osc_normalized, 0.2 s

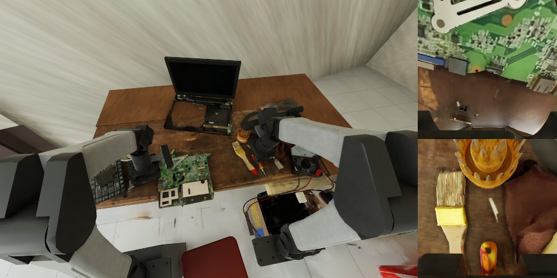R 288 -247 17, 21 4 -98, 18 -98 0, 16. L 303 263 13, -5 20 -98, -97 -25 0, 49. Camera 55 3 587, 56 -9 -82, -17 -99 -1

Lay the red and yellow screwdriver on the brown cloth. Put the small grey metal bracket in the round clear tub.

[0.006, -0.023, 0.150, 0.003, 0.025, -0.079, 1.00, 0.059, -0.028, 0.133, 0.000, 0.002, -0.036, 0.87]
